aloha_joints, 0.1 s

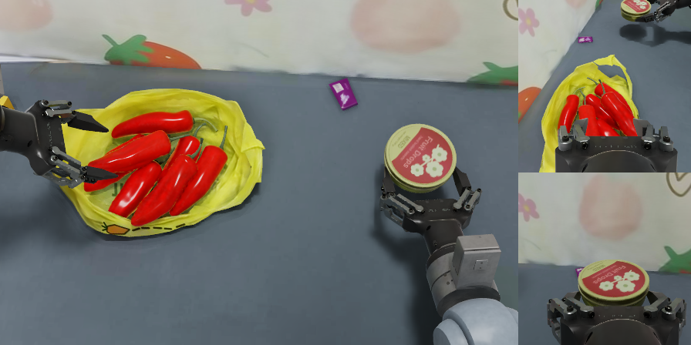R joints -75 77 18 116 13 -29 11, 513 -157 81, 91 11 -39, 12 -99 -1, 95. L joints -11 -13 49 -93 -40 20 60, 477 279 163, 20 -58 -79, -95 -30 -2, 68. Camera 122 59 934, 40 2 -92, 5 -100 0
[-0.188, -0.228, 0.848, -1.623, -0.705, 0.352, 1.049, 0.66, -1.313, 1.348, 0.307, 2.019, 0.227, -0.501, 0.199, 0.92]

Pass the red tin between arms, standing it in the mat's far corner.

[-0.149, -0.154, 0.840, -1.644, -0.827, 0.413, 0.907, 0.59, -1.230, 1.368, 0.343, 1.918, 0.269, -0.485, 0.314, 0.75]
